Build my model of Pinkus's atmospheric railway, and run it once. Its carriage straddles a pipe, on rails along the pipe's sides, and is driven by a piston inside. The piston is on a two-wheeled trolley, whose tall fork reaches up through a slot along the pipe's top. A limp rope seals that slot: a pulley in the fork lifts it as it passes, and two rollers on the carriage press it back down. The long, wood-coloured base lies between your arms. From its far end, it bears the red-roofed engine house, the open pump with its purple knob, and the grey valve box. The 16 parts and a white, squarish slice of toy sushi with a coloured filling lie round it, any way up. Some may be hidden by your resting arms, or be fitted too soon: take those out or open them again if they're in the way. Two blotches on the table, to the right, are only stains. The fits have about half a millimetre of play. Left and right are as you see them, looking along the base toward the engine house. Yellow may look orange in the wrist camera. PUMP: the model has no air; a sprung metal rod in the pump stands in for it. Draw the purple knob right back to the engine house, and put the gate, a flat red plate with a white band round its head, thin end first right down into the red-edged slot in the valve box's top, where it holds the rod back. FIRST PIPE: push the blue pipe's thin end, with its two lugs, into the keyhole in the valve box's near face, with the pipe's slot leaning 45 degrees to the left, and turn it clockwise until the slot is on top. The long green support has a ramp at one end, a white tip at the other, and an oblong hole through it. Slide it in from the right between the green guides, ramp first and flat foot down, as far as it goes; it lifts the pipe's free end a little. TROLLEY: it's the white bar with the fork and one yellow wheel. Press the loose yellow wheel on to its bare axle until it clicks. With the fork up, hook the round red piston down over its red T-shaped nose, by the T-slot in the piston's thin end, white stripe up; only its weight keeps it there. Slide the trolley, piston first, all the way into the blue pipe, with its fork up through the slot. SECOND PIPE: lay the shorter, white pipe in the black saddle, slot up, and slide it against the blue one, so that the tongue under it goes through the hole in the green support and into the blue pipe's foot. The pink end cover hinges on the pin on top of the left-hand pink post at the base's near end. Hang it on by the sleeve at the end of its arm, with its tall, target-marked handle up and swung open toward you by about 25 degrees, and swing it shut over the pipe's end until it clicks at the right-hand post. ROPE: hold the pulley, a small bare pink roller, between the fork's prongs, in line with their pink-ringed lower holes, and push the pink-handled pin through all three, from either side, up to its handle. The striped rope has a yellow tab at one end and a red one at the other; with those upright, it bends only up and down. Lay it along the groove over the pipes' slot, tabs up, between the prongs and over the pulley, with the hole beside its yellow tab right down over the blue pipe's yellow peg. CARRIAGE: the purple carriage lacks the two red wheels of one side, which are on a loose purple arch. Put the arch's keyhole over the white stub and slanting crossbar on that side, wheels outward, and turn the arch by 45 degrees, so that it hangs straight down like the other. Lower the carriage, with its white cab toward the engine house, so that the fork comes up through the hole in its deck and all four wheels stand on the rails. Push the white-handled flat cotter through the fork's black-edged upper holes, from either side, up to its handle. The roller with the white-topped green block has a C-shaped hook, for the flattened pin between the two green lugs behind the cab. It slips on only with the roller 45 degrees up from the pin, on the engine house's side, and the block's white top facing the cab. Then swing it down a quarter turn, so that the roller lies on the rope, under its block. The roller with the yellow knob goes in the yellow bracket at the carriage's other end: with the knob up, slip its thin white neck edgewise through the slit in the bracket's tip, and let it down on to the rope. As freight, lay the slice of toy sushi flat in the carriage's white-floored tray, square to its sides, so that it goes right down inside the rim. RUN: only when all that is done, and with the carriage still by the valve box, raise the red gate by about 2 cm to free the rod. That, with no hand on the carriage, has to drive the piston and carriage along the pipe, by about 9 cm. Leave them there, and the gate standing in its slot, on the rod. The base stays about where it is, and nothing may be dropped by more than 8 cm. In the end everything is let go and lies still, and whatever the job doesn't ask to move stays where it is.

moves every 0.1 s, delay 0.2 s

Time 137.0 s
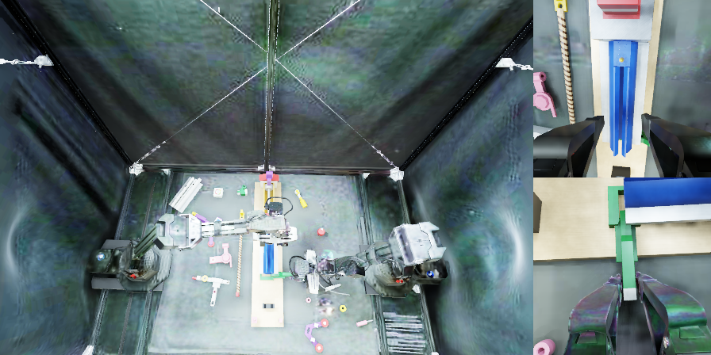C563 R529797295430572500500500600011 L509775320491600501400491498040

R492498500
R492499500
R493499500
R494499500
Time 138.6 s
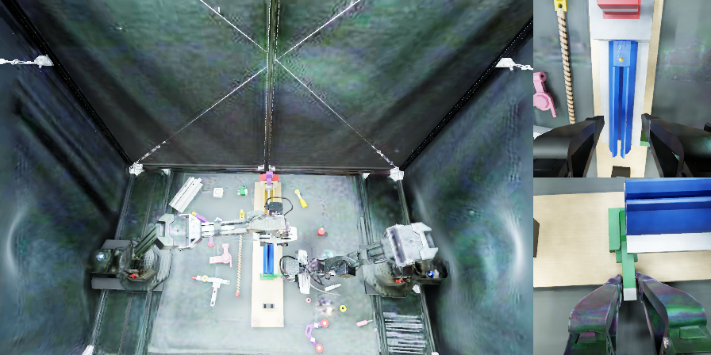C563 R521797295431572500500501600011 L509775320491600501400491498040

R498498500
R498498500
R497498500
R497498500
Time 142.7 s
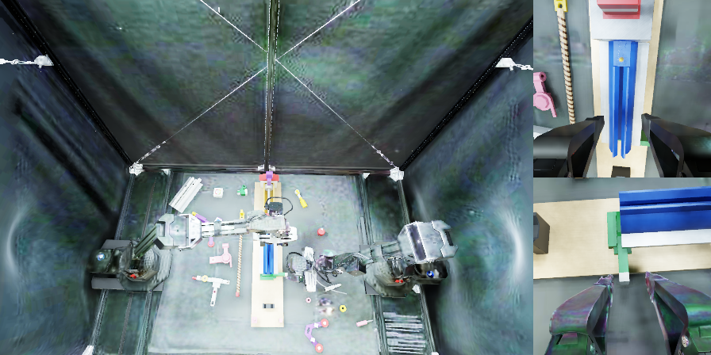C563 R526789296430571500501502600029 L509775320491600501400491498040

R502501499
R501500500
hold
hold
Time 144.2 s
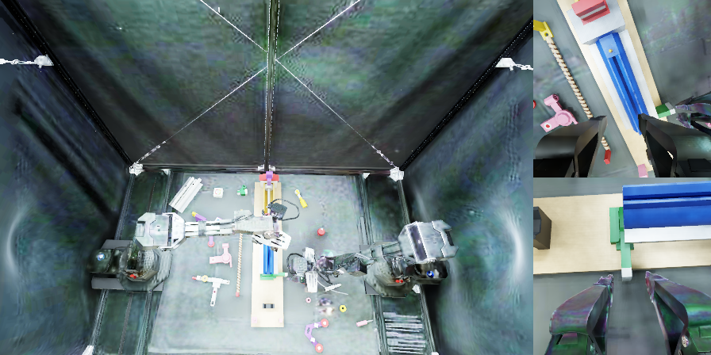C563 R527790296430572499500501600029 L504766316501600502409500542033

L482497483500522499500
L482498483500522499500
L482498483501522499500
L482498483501522499500
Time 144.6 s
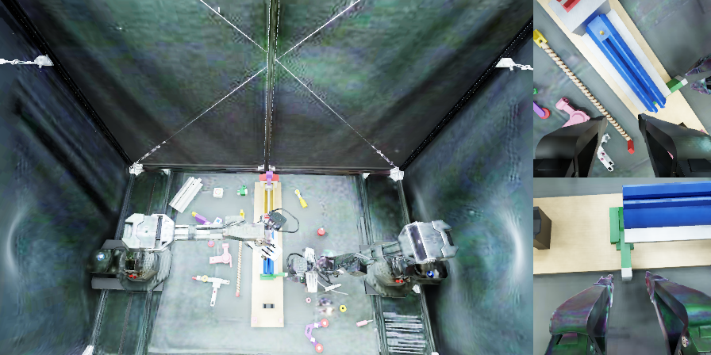C563 R527790296430572499500502600029 L497765311502600502424500565033

L482498483500522499500
L482499484500523499500
L482499484500522498500
L482499483500522498500
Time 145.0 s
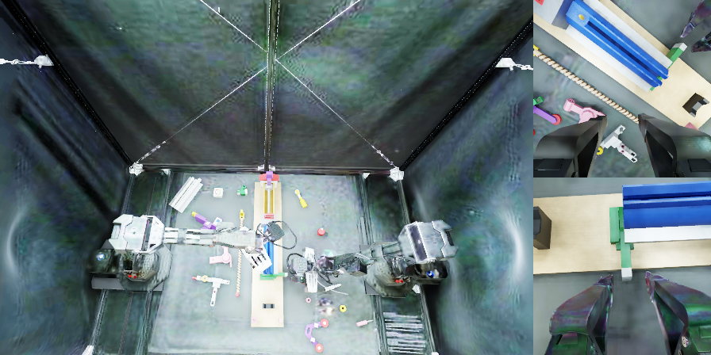C563 R527790296430572499500502600029 L491765305503600502445500583033

L483500484501522498500
L482500483501522498500
L483500483501522498500
L483500484501522498500
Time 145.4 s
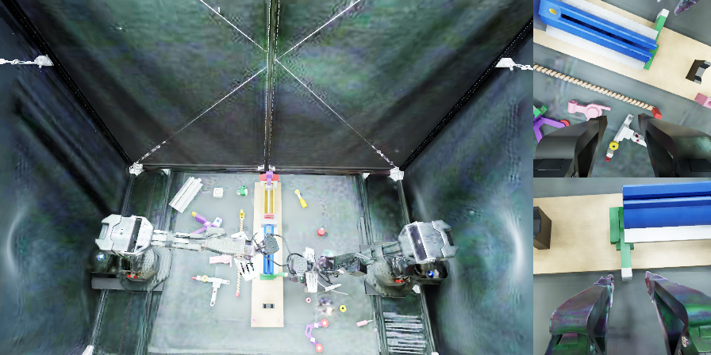C563 R527790296430572499500502600029 L485765300505600502469500595033

L483500485501523498500
L483501485500523498500
L483502485501522498500
L484502484501522498500
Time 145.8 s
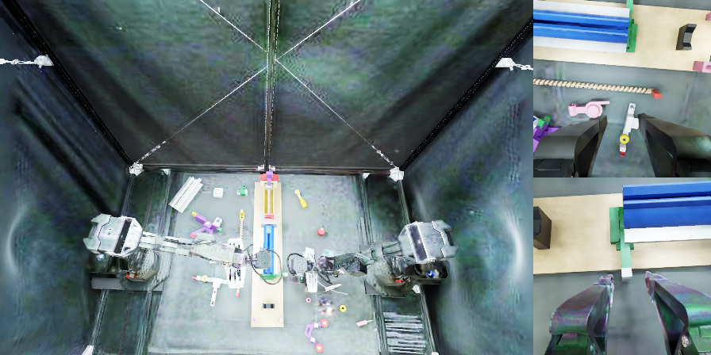C563 R527790296430572499500502600029 L479765295508600501497499600033

L484501484501522497500
L484502485501522498500
L484502485501522498500
L484502485501522498500
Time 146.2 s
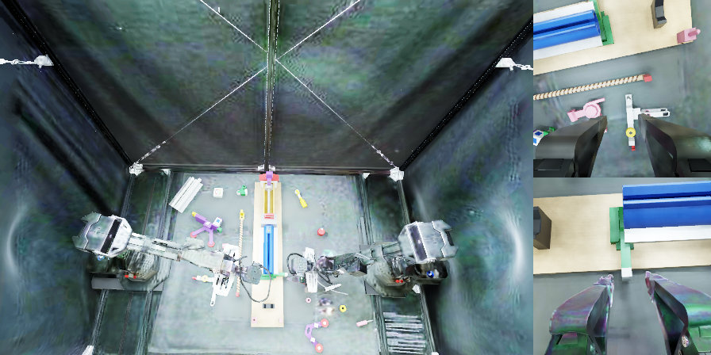C563 R527790296430572499500502600029 L473764290511599500524498597033

L484502485501522497500
L484503485501522497500
L484504485501522497500
L484506485501522498500
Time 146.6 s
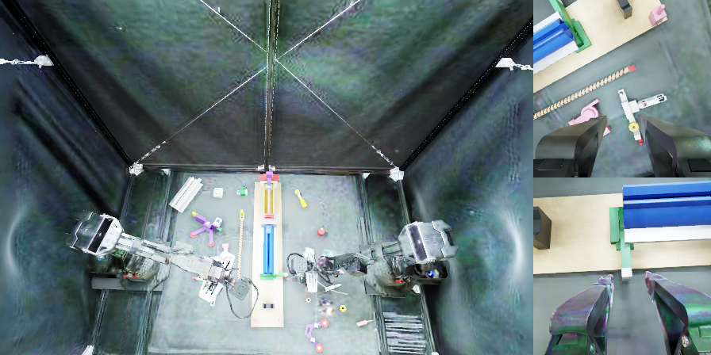C563 R527790296430572499500502600029 L467764286514599498550495587033

L484508485502522499500
L484509486502522499500
L485513487502522500500
L486515487502522501500
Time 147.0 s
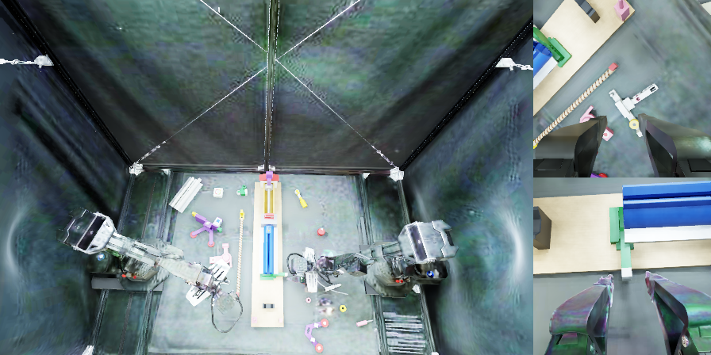C563 R527790296430572499500502600029 L462765281517599496571491570033

L488520489503522502500
L489522490504521503500
L492526492504521504500
L493529494504521505500
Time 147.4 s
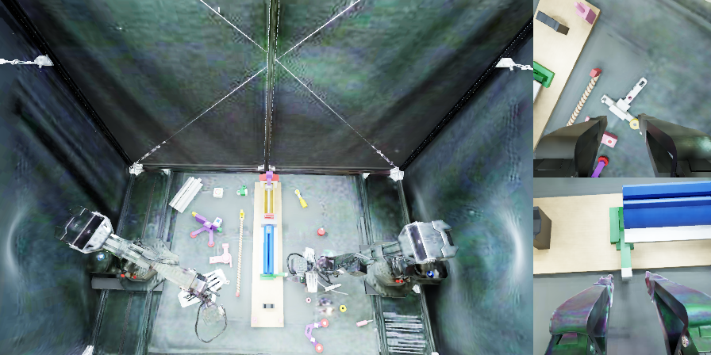C563 R527790296430572499500502600029 L458769278516599495587489547033

L495532497504521506500
L496533498505521506500
L497532498504519506500
L497528498503517506500
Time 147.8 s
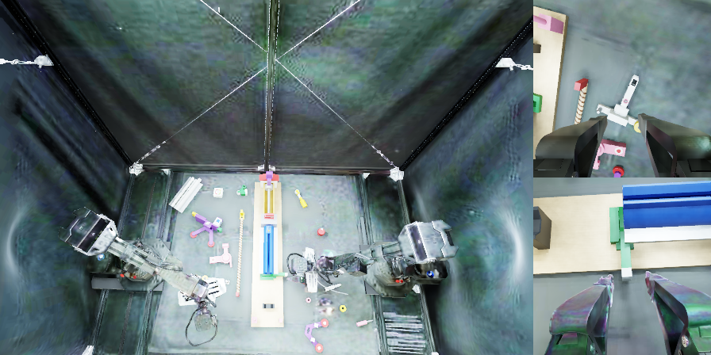C563 R527790296430572499500502600029 L456777276511599497597490522033

L497524499503514505500
L496517499502508504500
L497515499501506504500
L497515499501507504500
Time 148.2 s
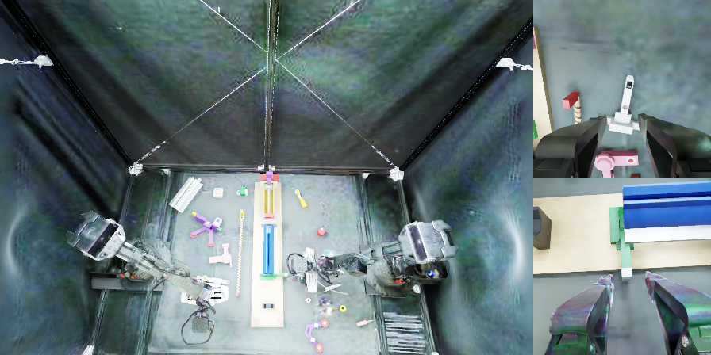C563 R527790296430572499500502600029 L456784276506600499600494502033

L497516500501507504500
L497515499501506504500
L496515500501506504500
L496515500501506504500
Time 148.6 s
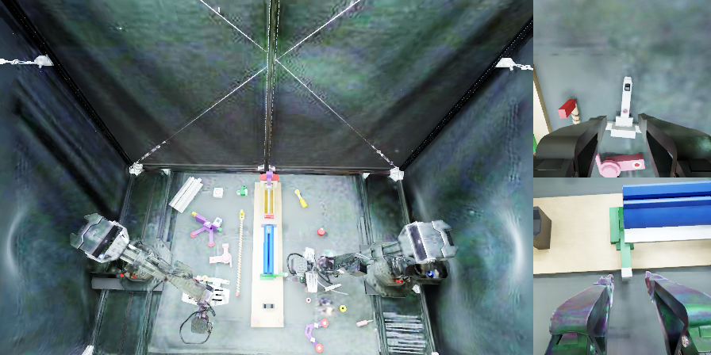C563 R527790296430572499500502600029 L456787276504600500600496493033

L496512500501504503500
L496509500501502503500
L496508500
L497507500
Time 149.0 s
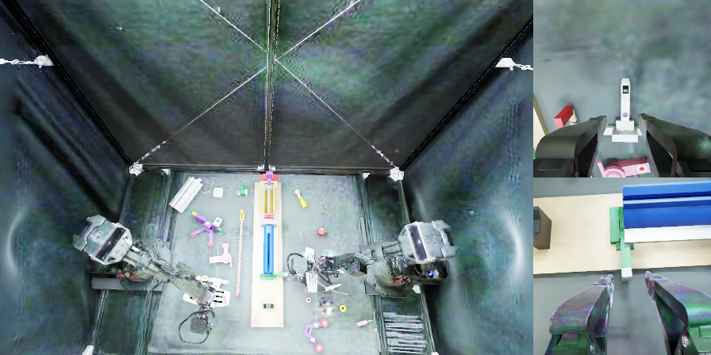C563 R527790296430572499500502600029 L456790276502600500599498487033

L497506500
L497505500
L497504500
L498503500
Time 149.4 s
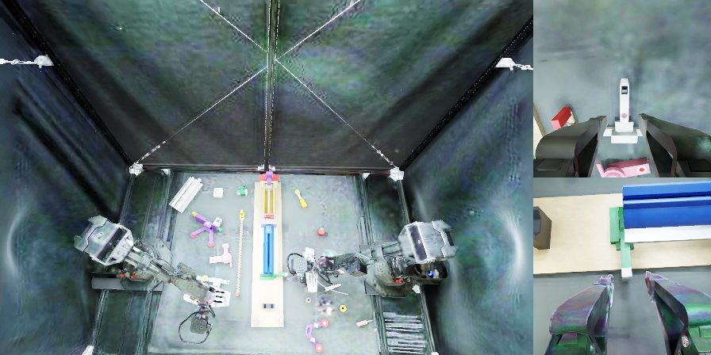C563 R527790296430572499500502600029 L456791276501600501599499486033

L498502500
hold
hold
hold
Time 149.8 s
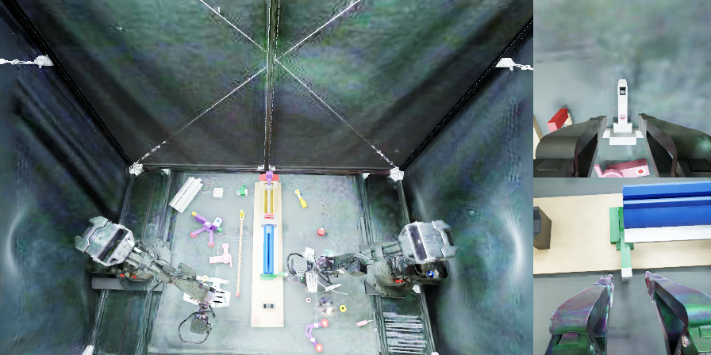C563 R527790296430572499500502600029 L455791276500600501599500486033

L500509500
L500516500
L500518500
L500516500
L501513500
L501511500
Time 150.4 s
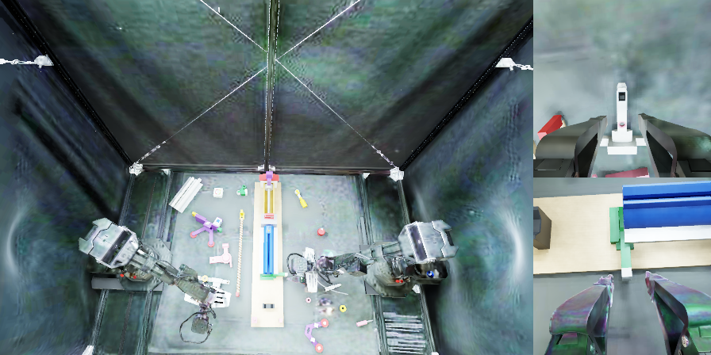C563 R527790296430572499500502600029 L455796276500600501599500486033

L501510500
L501506500
L500506500
L500507500
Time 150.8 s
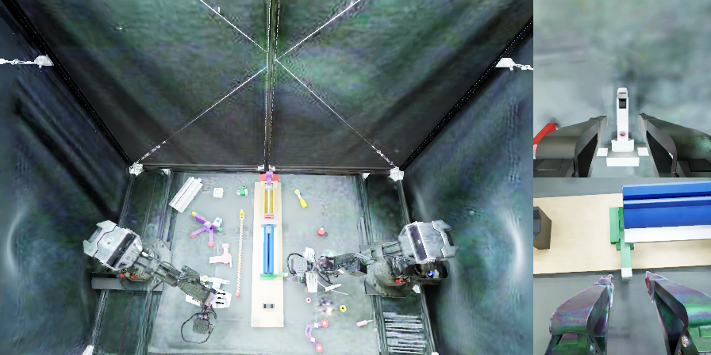C563 R527790296430572499500502600029 L455800276500600501599500486033

L500508500
L500505500
hold
hold
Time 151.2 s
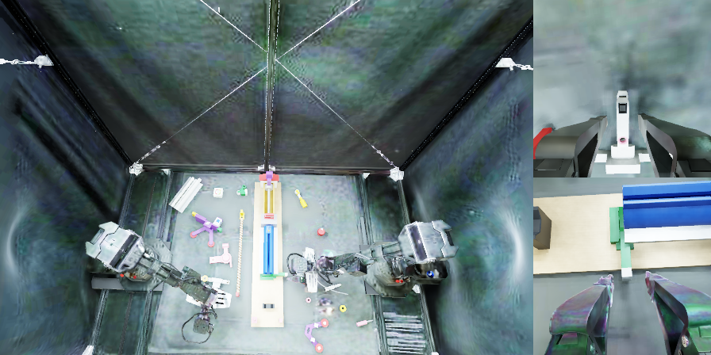C563 R527790296430572499500502600029 L455802276500600501599500486033

hold
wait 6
L501499500499499499467
L501499500500499499467
L500499500500500500481
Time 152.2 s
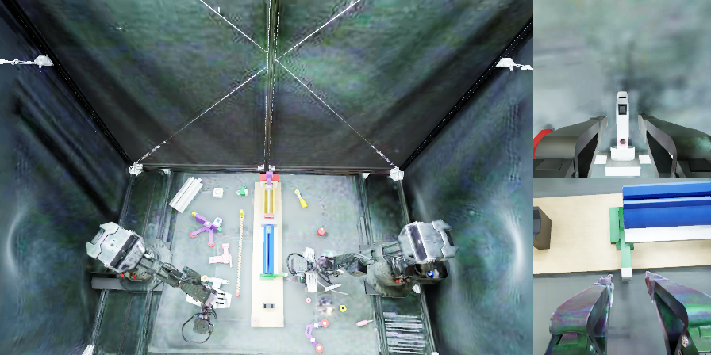C563 R527790296430572499500502600029 L455803276500600501599500486026

L501499500500500500490
L501499500499500500489
L500499500500500500489
hold
hold
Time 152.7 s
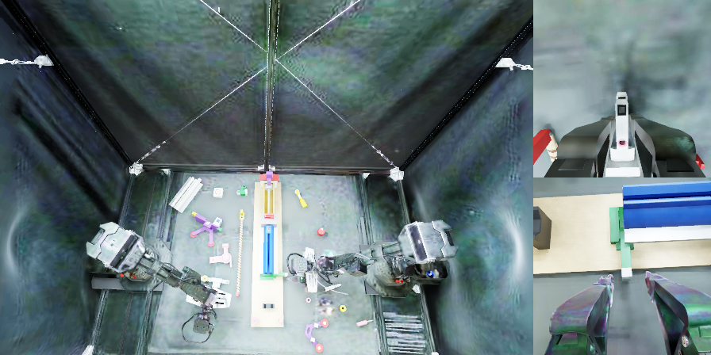C563 R527790296430572499500502600029 L455803276500600501599500486012

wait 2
R497495500498502500513
R494490500496504500513
R491484499494505500508
R488481499493505501500
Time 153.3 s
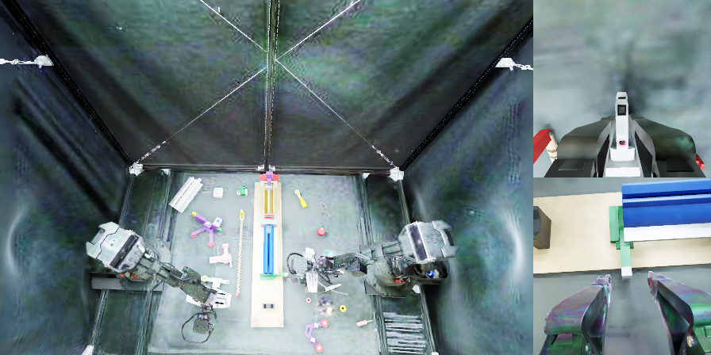C563 R527789296431572499502503600038 L455803276500600501599500486012

R488480500493506501500
R490485500495504501500
R490486500495504501500
R489483500494505501500
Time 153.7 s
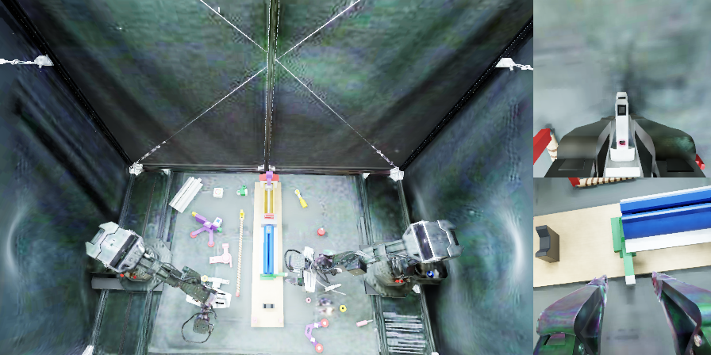C563 R525785295431573498507510599042 L455803276500600501599500486012

R488481501493506501500
R488479501492506501500
R488480500493506501500
R487479500493505501500 L501494500
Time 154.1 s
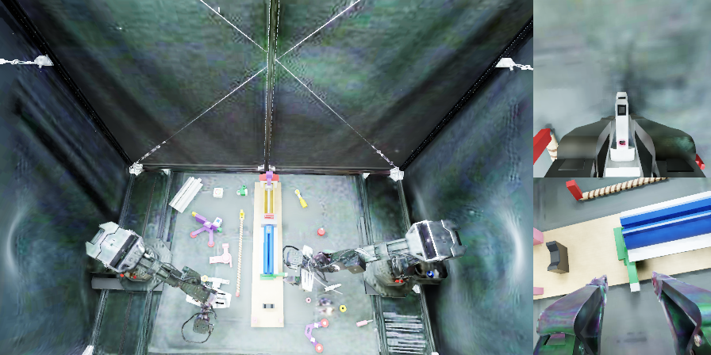C563 R522781295431573496513517598042 L455803276500600501599500486012

R487479500493505500500 L501488500
R487479501493505500500 L501484500
R488479501494504500500 L502483500
R488479501494504501500 L502483500500499499490
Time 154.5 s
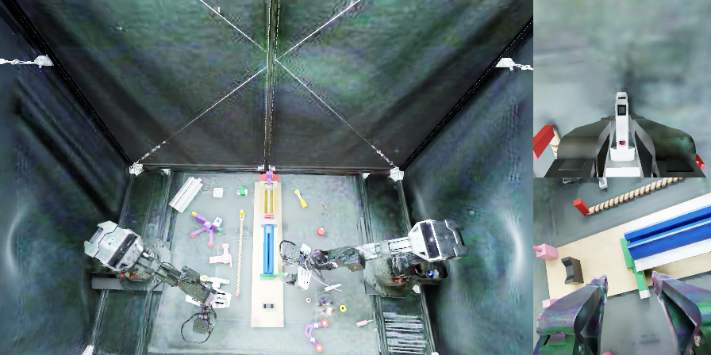C563 R519776295432573493520527594042 L455800276500600501599500486012

R490484501496503501500 L502488500
R491485501496503501500 L504490500501499498490
R491484500495503501500 L508489500502499497490
R489481501494503501500 L510486499503499496490
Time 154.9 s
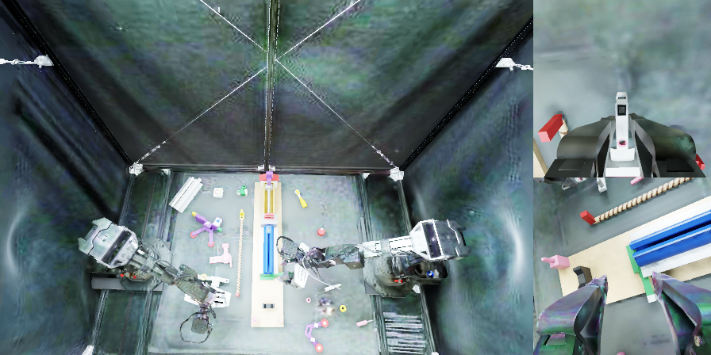C563 R517772294433573492524533591042 L456795276501600502599499487012

R489481501493503501500 L511485499503498496490
R489481501494503501500 L511485498504498495490
R489482501494503501500 L512486499504499495490
R490483500495503501500 L510488499503499496490
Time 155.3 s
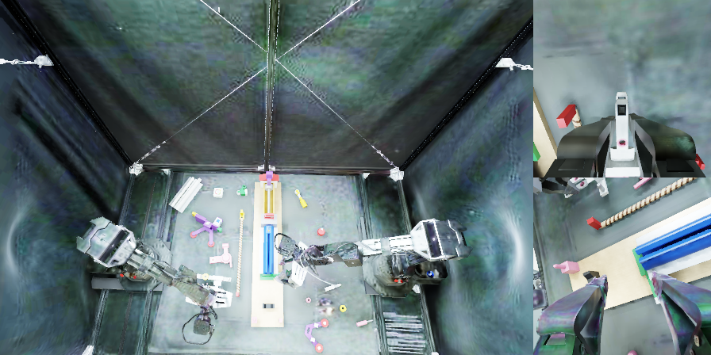C563 R515768294433573489527538588042 L459791276505600505599496489012

R491483500495503501500 L510488499503499496490
R491482500494503501500 L511488499503498496490
R490481500494502501500 L513486499504499495490
R489480501493503501500 L513486499504498495490
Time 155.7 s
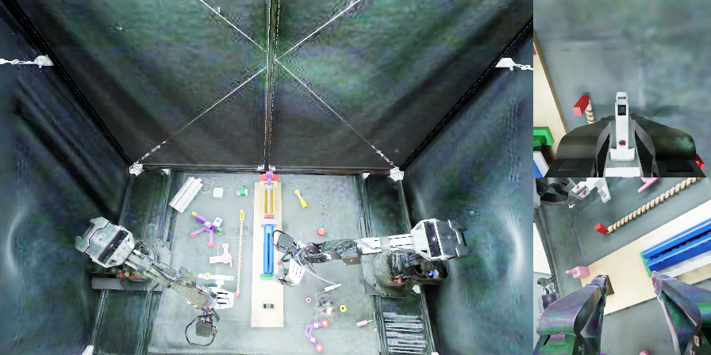C563 R513765294433573486531544585042 L462787277509599509599491491012

R489480501494503501500 L513486499504498495490
R490481501494503501500 L513487499504498495490
R491484501495502501500 L512488499503499496490
R490484501494502501500 L512490499503499496490
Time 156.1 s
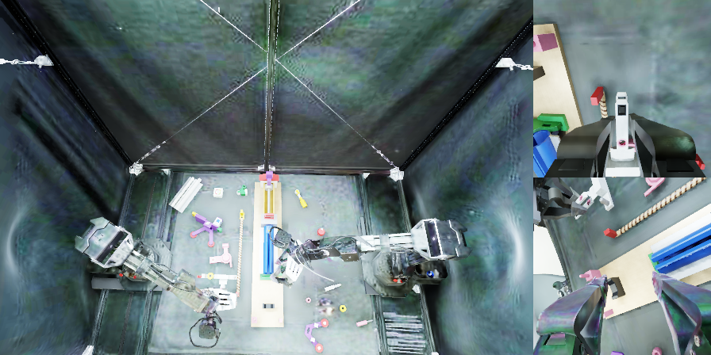C563 R511761294434573483534549580042 L466782276515598514599486493012

R490483500493502500500 L513489499504498495490
R489482500493502500500 L513488498504498495490
R489483501493502500500 L513488498505499496490
R490483501494502500500 L513489499505498496490
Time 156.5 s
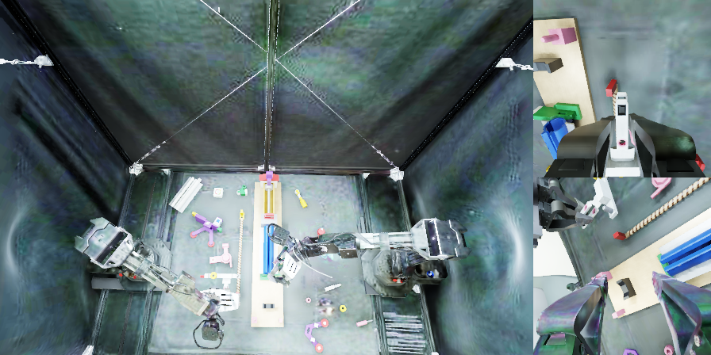C563 R509756294434572479536555576042 L470778277520596518598481495012

R490483501494502500500 L513489500505498496490
R491485501494502500500 L511491499504498496490
R490485500494501500500 L511491499504499496490
R490484501494502500500 L512491499504499496490
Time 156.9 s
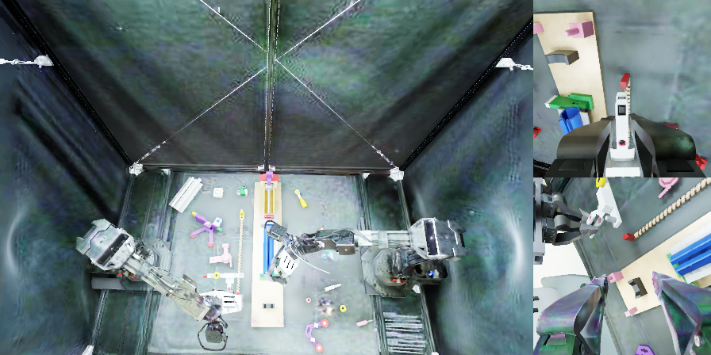C563 R507752293434571475538560571042 L474773277524594524597476496012

R490482501493502500500 L513489499504498496490
R489482501493501500500 L513489500504498496490
R489482501493501500500 L514489499504498495490
R490482501493501500500 L514488499505498495490
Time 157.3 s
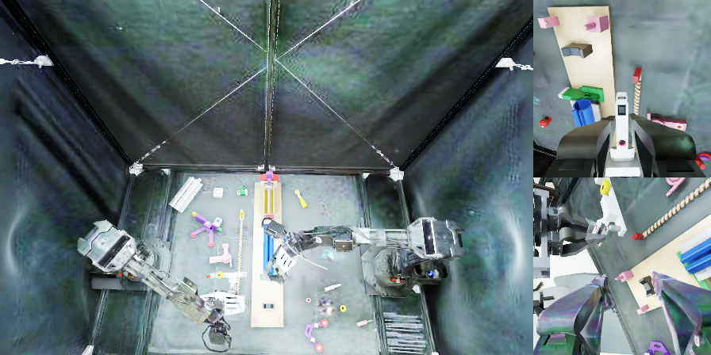C563 R505749293435570471540564565042 L477769277528592528596471497012

R491483500495501500500 L512490499504498496490
R491483500494501500500 L511490499504499496490
R490482500494500500500 L512489499504498495490
R489481501493500500500 L513489499505498495490
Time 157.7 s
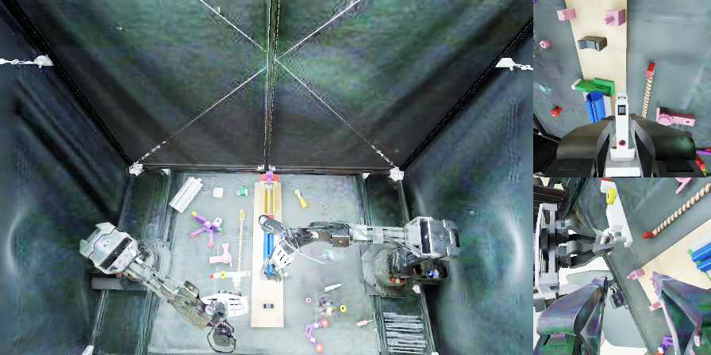C563 R502745293436569467542568560042 L481765277532589533594467498012

R490481502493500500500 L514489499505498495490
R490480501493500500500 L514488499505498495490
R490480501493501500500 L514487499505498495490
R491482500494500501500 L512489498504499496490
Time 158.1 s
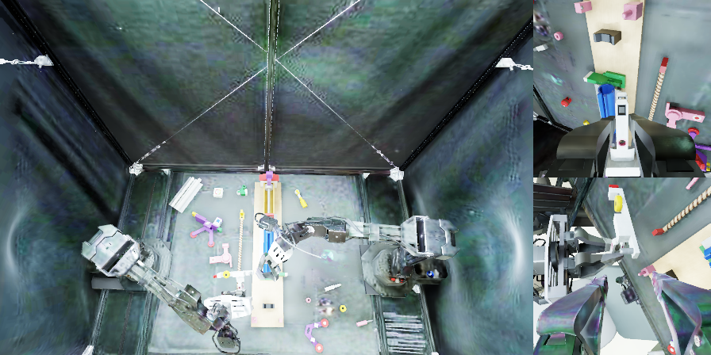C563 R500741293437567461544572554042 L485761277536585538592461499012

R494487501497500501500 L511491499503499496490
R496490501 L510492499503498496490
R496493501 L509492499503498496490
R497493501 L509493499503499497490
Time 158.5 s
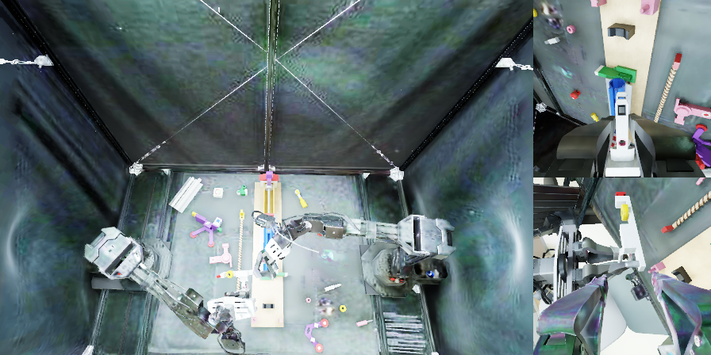C563 R498737293438566458545574550042 L488757277539582542590457499012

R497493501 L508493499503499497490
R497493501 L507494499502499497490
R498494501 L507495499502499498490
R499498501 L507496498502500498490
